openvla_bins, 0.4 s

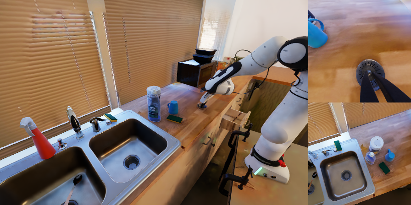R 405 33 1101, -21 72 66, 71 -35 61, 12. Camera 855, -1 -87 -49

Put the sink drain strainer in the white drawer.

138 107 118 128 128 127 0
